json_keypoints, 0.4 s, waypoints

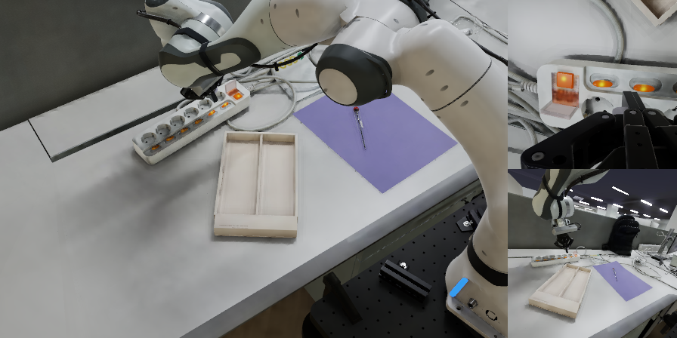R 723 167 93, 2 -28 -96, -11 95 -28, 0. Camera -228 680 1115, 53 -35 -77, -56 -83 0
{"arm": {"points": [720.8, 200.1, 207.9, 724.0, 157.3, 95.4, 721.7, 176.4, 89.8]}}

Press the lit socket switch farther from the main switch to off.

{"arm": {"points": [716.2, 200.6, 185.6, 720.7, 158.1, 73.0, 718.5, 177.2, 67.5]}}
